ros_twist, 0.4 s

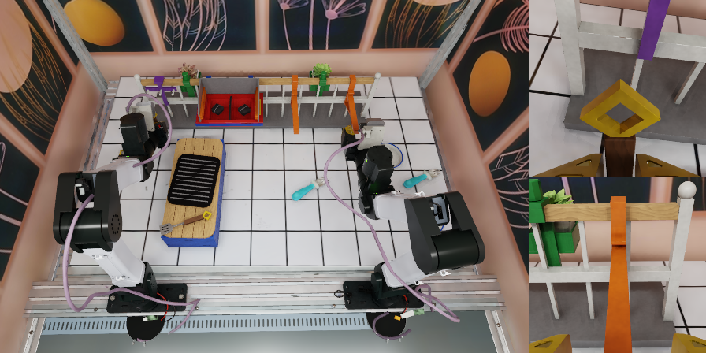R 410 -268 165, 99 -1 -10, -1 -100 0, 48. L 473 319 113, 88 2 -47, 7 -99 9, 11. Camera -164 1 945, 48 0 -88, -1 -100 0

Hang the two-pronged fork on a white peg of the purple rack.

right_twist: {linear: {x: 0.000, y: 0.000, z: 0.000}, angular: {x: 0.00, y: 0.00, z: 0.00}}
right_gripper: {position: 0.048}
left_twist: {linear: {x: 0.036, y: -0.025, z: -0.019}, angular: {x: 0.05, y: -0.09, z: -0.07}}
left_gripper: {position: 0.000}
